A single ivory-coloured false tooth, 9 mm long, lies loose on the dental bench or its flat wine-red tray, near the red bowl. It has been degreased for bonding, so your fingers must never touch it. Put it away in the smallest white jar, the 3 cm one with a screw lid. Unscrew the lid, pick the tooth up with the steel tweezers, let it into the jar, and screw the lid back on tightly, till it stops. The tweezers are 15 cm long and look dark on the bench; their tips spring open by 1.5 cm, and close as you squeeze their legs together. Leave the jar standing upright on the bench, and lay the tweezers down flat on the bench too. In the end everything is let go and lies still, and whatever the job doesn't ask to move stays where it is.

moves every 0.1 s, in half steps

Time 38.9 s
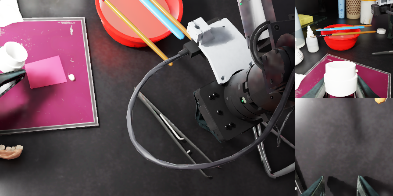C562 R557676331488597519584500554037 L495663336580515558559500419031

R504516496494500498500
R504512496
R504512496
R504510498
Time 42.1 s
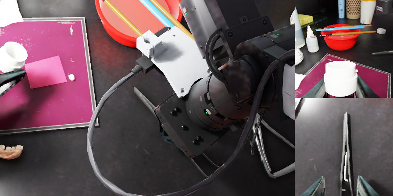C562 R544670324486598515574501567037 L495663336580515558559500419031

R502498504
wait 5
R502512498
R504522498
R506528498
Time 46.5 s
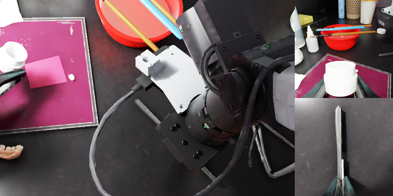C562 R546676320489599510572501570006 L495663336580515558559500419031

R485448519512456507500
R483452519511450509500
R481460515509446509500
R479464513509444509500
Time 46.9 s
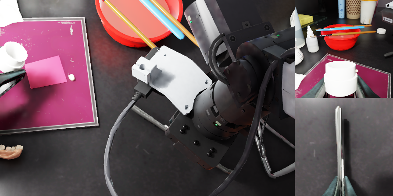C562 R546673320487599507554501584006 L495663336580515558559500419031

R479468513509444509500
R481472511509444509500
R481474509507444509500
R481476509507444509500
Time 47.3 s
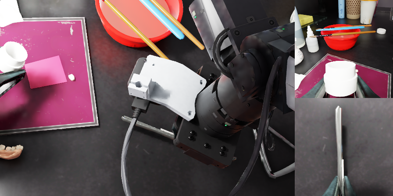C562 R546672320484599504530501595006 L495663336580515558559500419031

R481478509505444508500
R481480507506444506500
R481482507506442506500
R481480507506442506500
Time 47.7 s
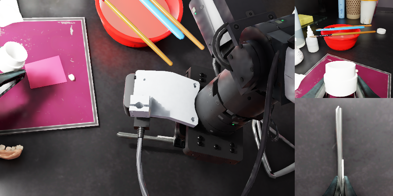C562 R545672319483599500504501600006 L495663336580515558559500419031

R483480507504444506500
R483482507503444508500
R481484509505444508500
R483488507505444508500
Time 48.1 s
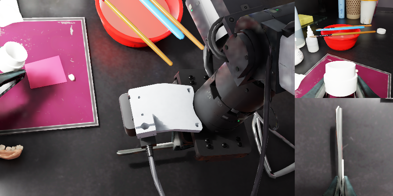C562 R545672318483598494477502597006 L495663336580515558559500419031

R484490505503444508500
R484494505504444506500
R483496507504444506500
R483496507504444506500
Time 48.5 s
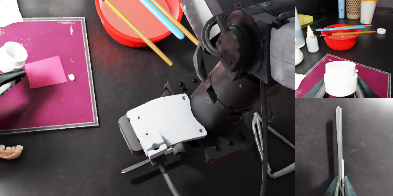C562 R545674317485598489452502588006 L495663336580515558559500419031

R483496509504444506500
R485496511504444506500
R485500511504458506500
R485502509506472506500
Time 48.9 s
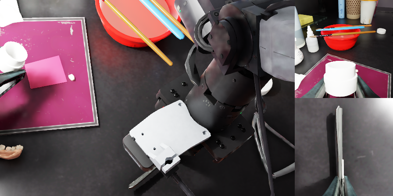C562 R545675317487598485434502575006 L495663336580515558559500419031

R485502509506486504500
R485500507504492504500
R488504501500494502500
R490510499
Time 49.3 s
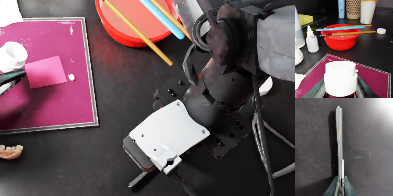C562 R544676318486598487431500573006 L495663336580515558559500419031

R490506497
R490502495
R492502493
R492502493
R492502493
R492500493
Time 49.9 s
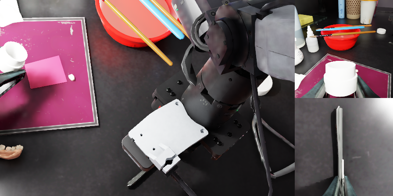C562 R544677319486598487431500572006 L495663336580515558559500419031

R492500493
R494500496
R494500496
R494500496
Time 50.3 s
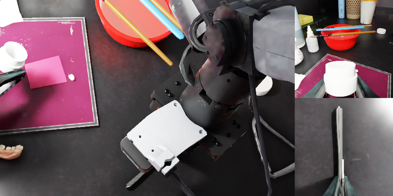C562 R544677318486598487430500572006 L495663336580515558559500419031

R496500496498500502531
R498500498498500502531
R498500500500500502515
hold
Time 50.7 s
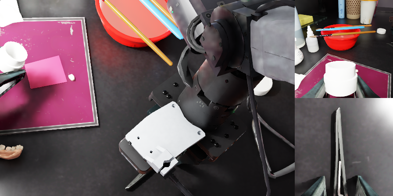C562 R543677318486598486430500571036 L495663336580515558559500419031

hold
hold
R500478500
R500458500
R498444504
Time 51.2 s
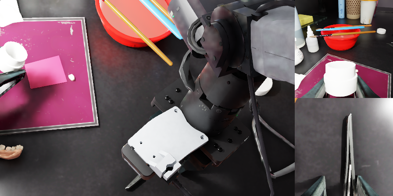C562 R544676315487597482430504571036 L495663336580515558559500419031

R490430521510500505500
R488444529506544498500
R490462527499588490500
R493474520491626483500
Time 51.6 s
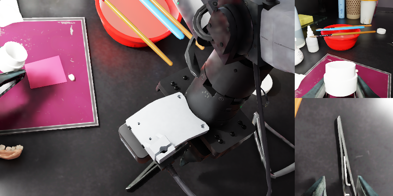C562 R544671316487598482447508584036 L495663336580515558559500419031

R493476518487644481500
R493476520487654479500
R493476520485658479500
R495476520485660479500
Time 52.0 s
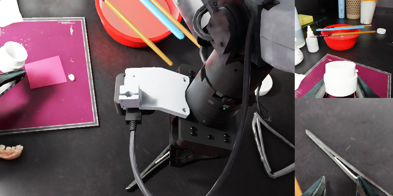C562 R544671316487597482516520597036 L495663336580515558559500419031

R495476520485662479500
R493476520485662479500
R493476518485662479500
R495476518485662479500
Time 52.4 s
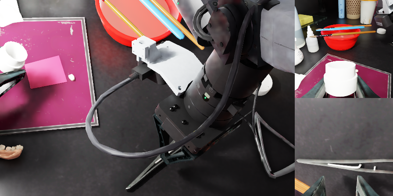C562 R544671316487597482580521556036 L495663336580515558559500419031

R495476520485662479500
R495476520486662477500
R495476518486662477500
R495476520486662477500
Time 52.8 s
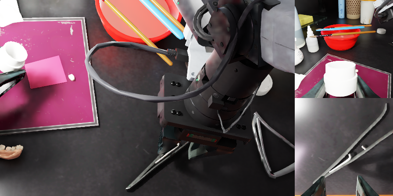C562 R544671316486597481598510482036 L495663336580515558559500419031

R495478520486662477500
R495480518506618476500
R493482518524574474500
R497486516536540469500
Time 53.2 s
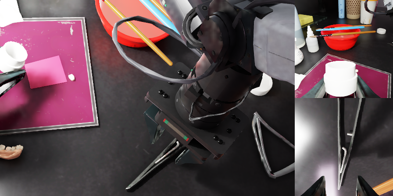C562 R541670316488599488577501436036 L495663336580515558559500419031

R509492513539528463500
R517496513541522459500
R521494518545518457500
R521492520549516457500
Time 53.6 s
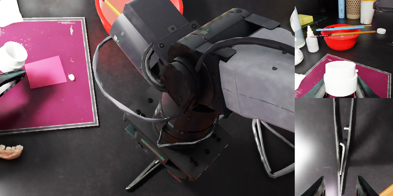C562 R540672314506600503574497433036 L495663336580515558559500419031

R520490524551514460500
R520488526553514460500
R518486527553514462500
R518490525551512460500
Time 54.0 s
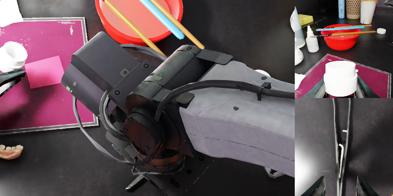C562 R540672313524595522574497432036 L495663336580515558559500419031

R518494525551512460500
R518492523553512460500
R516488523555510462500
R514482525544510473500
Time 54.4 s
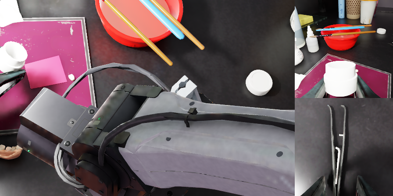C562 R541675313542583537572494431036 L495663336580515558559500419031

R508478529535508486500
R504476528526506496500
R500478524520504497500
R499480520516502497500
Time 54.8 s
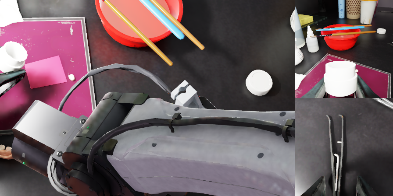C562 R542674314546578542570497429036 L495663336580515558559500419031

R499482520516502497500
R497484518512500499500
R493488514508500501500
R493492510
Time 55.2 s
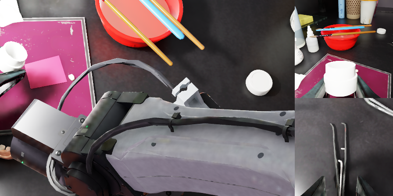C562 R542672316547576546570500428036 L495663336580515558559500419031

R496496506
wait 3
R502506498
R502510498
R504516498
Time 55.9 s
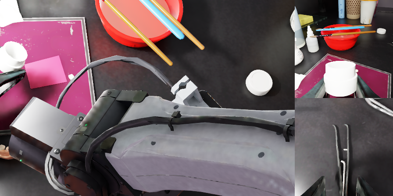C562 R542672317546575547570501429036 L495663336580515558559500419031

R504522496
R508522495
R513522493
R513522491
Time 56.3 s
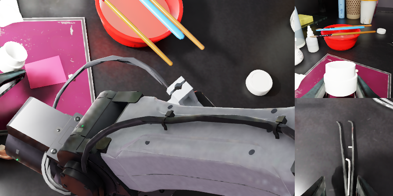C562 R541674317545576547570503429036 L495663336580515558559500419031

R515522491
R517522489496500494500
R517518489496500496500
R517514489
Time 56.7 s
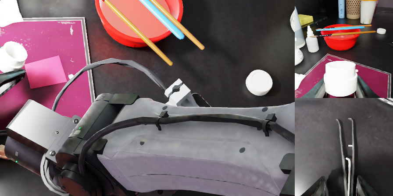C562 R541675317546575547570502429036 L495663336580515558559500419031

R517512491
R515512491
R515510491
R513508493
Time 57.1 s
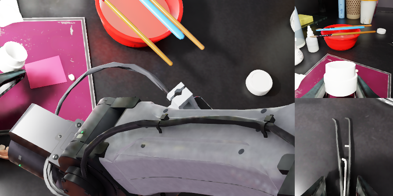C562 R542676317546575547570501429036 L495663336580515558559500419031

R506504494
R502502498
hold
hold
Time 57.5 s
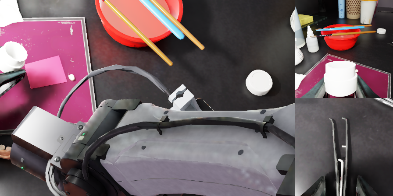C562 R543677316547575546570500429036 L495663336580515558559500419031

R500500500500500500475
R500500500500500500475
R500500500500500500489
hold
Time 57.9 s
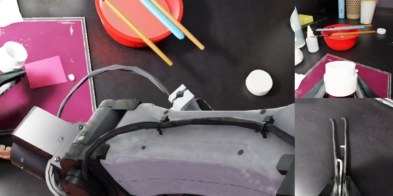C562 R543677316547575546570500429012 L495663336580515558559500419031

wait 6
R500486498
R498470496
R489458491
R473450490504500506500
R462458497507500513500
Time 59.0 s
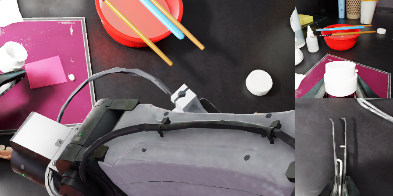C562 R544673314551574545570495429012 L495663336580515558559500419031

R468472502507502515500
R478480504505502512500
R480482505505502510500
R480482505505500510500
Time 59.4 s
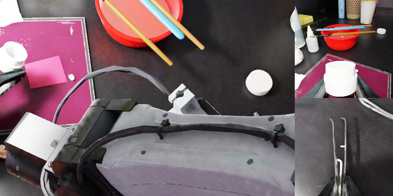C562 R543672314549574545570497429012 L495663336580515558559500419031

R480480505503500510500
R482484503503500508500
R490490501
R496498500
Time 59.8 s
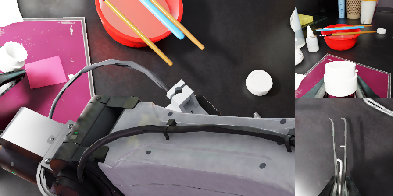C562 R540670314547575547570501429012 L495663336580515558559500419031

hold
hold
R494498506500484500500
R487498509498470500500
R485500509498456496500
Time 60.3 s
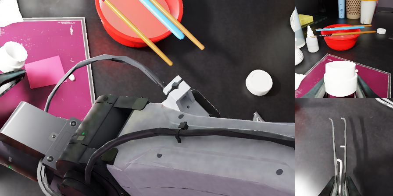C562 R537669316539577551574507433012 L495663336580515558559500419031

R500506504495448488500
R504508504495444482500
R504506506495442480500
R503508508496440478500
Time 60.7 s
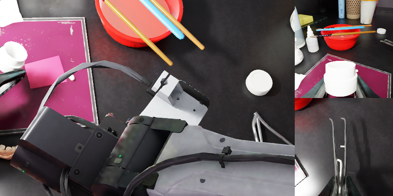C562 R533668317522577559589509454012 L495663336580515558559500419031

R506510506496440478500
R508512507496440478500
R506516504494442477500
R508518505494442477500
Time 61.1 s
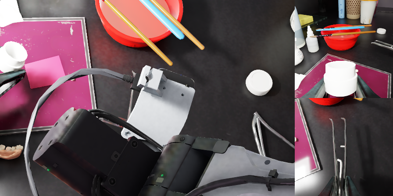C562 R529667319505575565598509481012 L495663336580515558559500419031

R506520502494442477500
R504522502493442479500
R500524502493442479500
R506526496493456481500
